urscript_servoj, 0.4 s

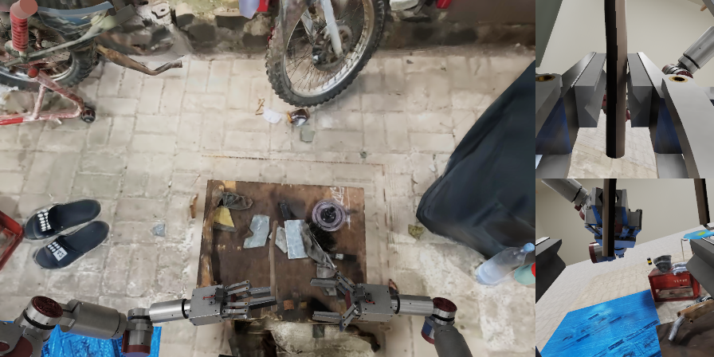R joints 111 -81 -84 -25 108 98 -115, 278 -92 305, -2 99 15, 95 6 -30, 80. L joints 58 70 17 -63 -50 -70 -14, 267 9 351, 14 -95 28, -94 -3 35, 14. Camera 48 2 1450, 43 3 -90, 6 -100 0
servoj([1.9427, -1.4175, -1.4678, -0.4320, 1.8850, 1.7179, -2.0023]) # right
rq_move(9) # right
servoj([1.0143, 1.2211, 0.2954, -1.1000, -0.8767, -1.2167, -0.2503]) # left
rq_move(210) # left

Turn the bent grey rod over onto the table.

servoj([1.9368, -1.5370, -1.4170, -0.3774, 1.9719, 1.7606, -2.0163]) # right
rq_move(0) # right
rq_move(255) # left
